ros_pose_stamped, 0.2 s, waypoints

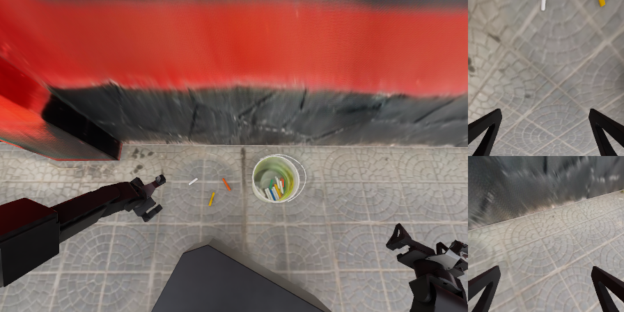R 614 -281 393, 84 -10 -53, -2 -99 15, 99. L 330 511 229, 0 0 -100, -34 -94 0, 99. Base. Camera 419 216 950, 28 12 -95, 46 -89 2
right_pose: {position: {x: 0.6139, y: -0.2810, z: 0.3931}, orientation: {x: 0.875, y: 0.027, z: 0.479, w: 0.072}}
right_gripper: {position: 0.0993}
left_pose: {position: {x: 0.3304, y: 0.5115, z: 0.2293}, orientation: {x: -0.985, y: 0.175, z: 0.000, w: 0.000}}
left_gripper: {position: 0.0994}
base: {forward: 0.0000, left: 0.0000, turn_left: 0.000}

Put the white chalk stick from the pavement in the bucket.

left_pose: {position: {x: 0.3304, y: 0.5115, z: 0.2292}, orientation: {x: -0.984, y: 0.181, z: -0.001, w: -0.003}}
left_gripper: {position: 0.0992}
base: {forward: 0.0097, left: 0.0002, turn_left: -0.011}
